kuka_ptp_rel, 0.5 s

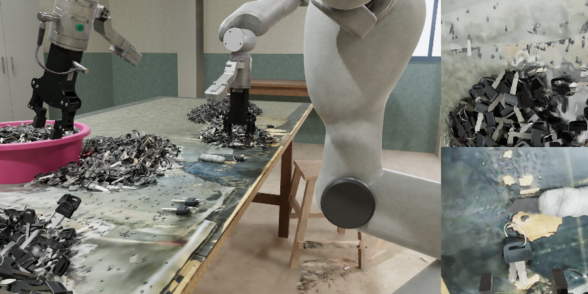R joints 116 46 -132 -124 72 59 19, 298 -168 67, 1 0 -100, 99 -15 1, 43. L joints -127 71 129 -104 -9 18 -62, 461 354 178, 38 -1 -93, -91 19 -37, 36. Camera -18 879 294, 32 -92 -23, -94 -33 1

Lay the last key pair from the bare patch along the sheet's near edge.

R: PTP_REL {A1 -3.53, A2 -0.53, A3 -0.68, A4 0.83, A5 -0.14, A6 -1.34, A7 -3.24}
R: GRIP(43.3)
L: GRIP(35.9)
